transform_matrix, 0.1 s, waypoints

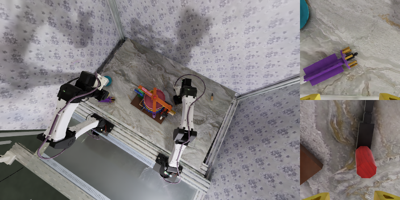R 442 -140 83, -1 0 -100, 72 -69 0, 32. L 204 320 245, 32 2 -95, 2 -100 -2, 42. Camera 168 -44 942, 20 11 -97, 50 -87 0
right matrix: 0.691 0.723 -0.008 0.442 0.723 -0.691 -0.001 -0.140 -0.006 -0.005 -1.000 0.083; gripper: 0.032
left matrix: 0.946 0.020 0.325 0.204 0.013 -1.000 0.024 0.320 0.325 -0.018 -0.946 0.245; gripper: 0.042

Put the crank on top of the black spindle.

right matrix: 0.694 0.720 -0.007 0.442 0.720 -0.694 -0.011 -0.140 -0.013 0.003 -1.000 0.083
left matrix: 0.922 0.013 0.386 0.210 0.006 -1.000 0.019 0.319 0.387 -0.015 -0.922 0.254; gripper: 0.041
